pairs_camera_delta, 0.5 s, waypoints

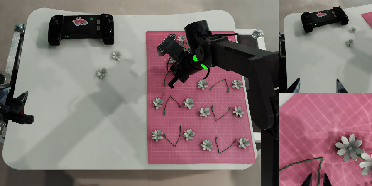R 116 -65 946, -29 17 94, 66 -68 33, 13. L -286 -1 696, 23 -51 83, 96 26 -11, 42. Camera 845, 1 -42 -91

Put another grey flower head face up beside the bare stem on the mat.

R: position x=+0 y=+1 z=+0 rotation rx=-0.4 ry=+0.0 rz=+0.0 grip=+1 | L: position x=+2 y=+1 z=+2 rotation rx=-0.1 ry=+0.1 rz=+0.8 grip=+1
